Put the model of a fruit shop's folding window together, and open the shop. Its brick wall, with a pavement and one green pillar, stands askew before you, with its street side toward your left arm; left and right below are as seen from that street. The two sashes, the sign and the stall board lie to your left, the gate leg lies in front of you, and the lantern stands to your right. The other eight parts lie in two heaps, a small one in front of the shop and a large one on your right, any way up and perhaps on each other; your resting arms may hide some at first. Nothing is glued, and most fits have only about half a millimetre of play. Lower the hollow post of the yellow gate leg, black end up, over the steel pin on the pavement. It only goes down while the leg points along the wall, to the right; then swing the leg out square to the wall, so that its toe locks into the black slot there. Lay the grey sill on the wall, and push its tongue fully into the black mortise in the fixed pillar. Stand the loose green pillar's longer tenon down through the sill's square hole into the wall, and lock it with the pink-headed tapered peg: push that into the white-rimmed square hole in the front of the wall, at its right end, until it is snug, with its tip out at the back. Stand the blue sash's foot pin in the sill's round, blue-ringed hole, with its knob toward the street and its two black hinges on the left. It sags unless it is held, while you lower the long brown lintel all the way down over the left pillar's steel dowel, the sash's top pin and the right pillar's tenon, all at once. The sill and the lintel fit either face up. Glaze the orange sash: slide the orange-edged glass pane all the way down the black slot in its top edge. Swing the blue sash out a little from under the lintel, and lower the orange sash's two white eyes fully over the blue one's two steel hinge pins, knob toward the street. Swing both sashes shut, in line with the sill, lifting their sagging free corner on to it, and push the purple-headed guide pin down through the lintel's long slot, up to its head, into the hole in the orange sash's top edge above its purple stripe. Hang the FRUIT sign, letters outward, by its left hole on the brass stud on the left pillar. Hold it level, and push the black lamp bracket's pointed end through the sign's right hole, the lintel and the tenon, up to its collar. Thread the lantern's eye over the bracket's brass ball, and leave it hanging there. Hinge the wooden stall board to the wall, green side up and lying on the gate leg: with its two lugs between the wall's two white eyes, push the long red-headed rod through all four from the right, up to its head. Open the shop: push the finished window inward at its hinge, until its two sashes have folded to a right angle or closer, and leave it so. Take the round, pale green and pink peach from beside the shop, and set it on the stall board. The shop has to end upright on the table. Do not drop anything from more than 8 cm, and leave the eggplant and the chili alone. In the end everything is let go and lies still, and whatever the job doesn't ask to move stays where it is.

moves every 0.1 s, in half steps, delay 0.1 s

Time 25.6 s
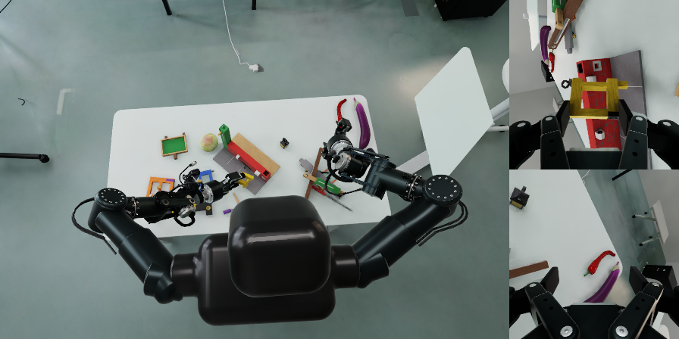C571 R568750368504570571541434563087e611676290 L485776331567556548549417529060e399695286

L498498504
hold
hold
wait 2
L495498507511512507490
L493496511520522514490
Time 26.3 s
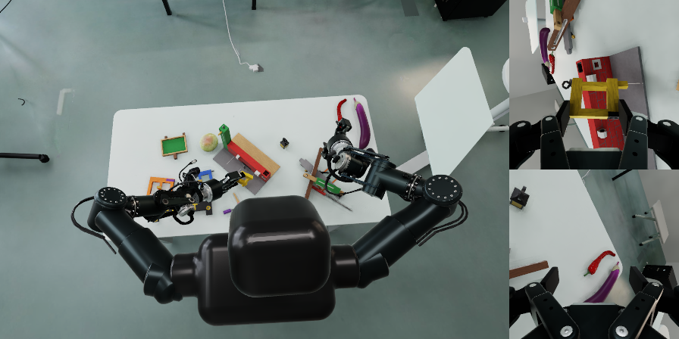C571 R568750368504570571541434563087e611676290 L484775331568557547551418525060e400694286

L495496515523524517490
L496496514523526517490
L500496512523526517490
L500498512523526517490
L502498511522526518490
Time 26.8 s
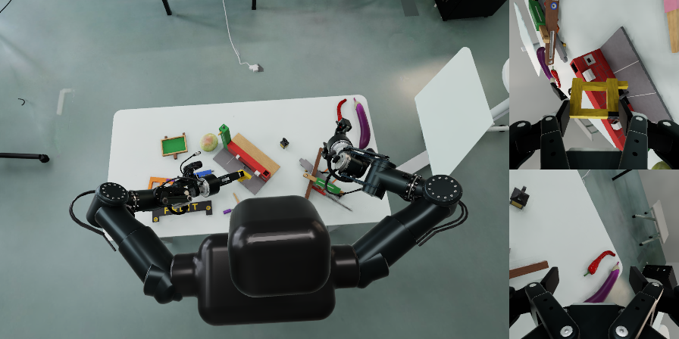C571 R568750368504570571541434563087e611676290 L482775334569558543566425495060e402690288

L503500512523526519490
L504500511524526518490
L504502511522524518490
L506502510522524518490
L508502509523526519490
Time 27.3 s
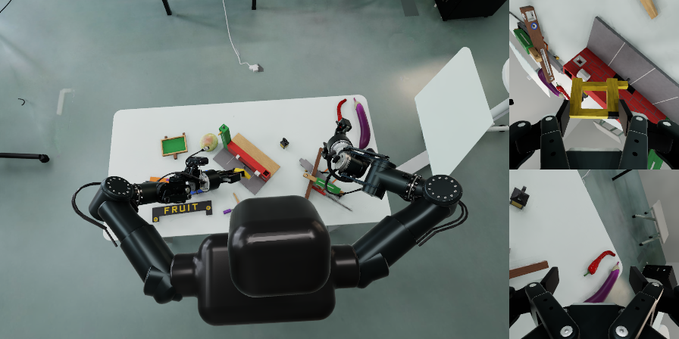C571 R568750368504570571541434563087e611676290 L482775337569561540572441465060e405687292

L507504508523526519490
L508504509523526519490
L509504508523524519490
L509504508523524519490
L511506507523526519490
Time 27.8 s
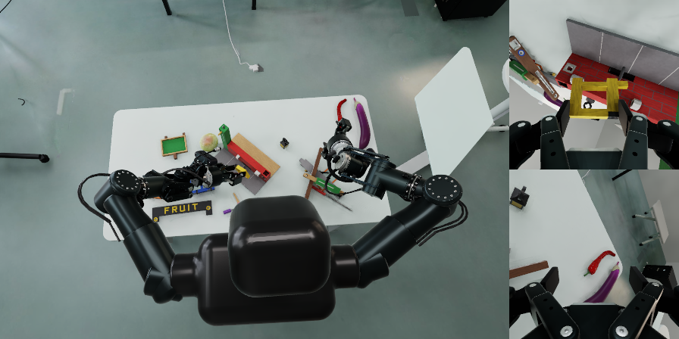C571 R568750368504570571541434563087e611676290 L483777339566565537570464439060e410684296

L511506507524524521490
L511508507522524522490e520496511
L515508505521524520490e520498511
L515510510518518515490
L515512510513514511490
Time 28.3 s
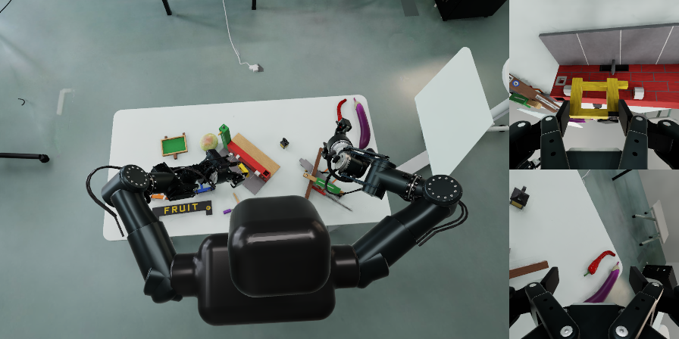C571 R568750368504570571541434563087e611676290 L485779342561569538560490420060e416683299

L511510507507510508490
L509510504503506505490
L509512504
L509512504
L509512504501502502490
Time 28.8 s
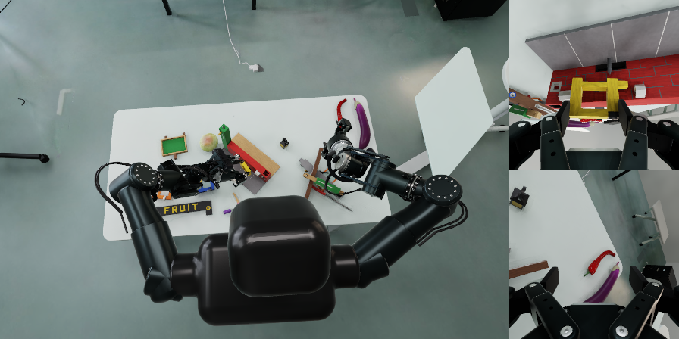C571 R568750368504570571541434563087e611676290 L487782344560571538555498417060e420684301

L511512503
L507508500
L503504498
L502502496
L504502495
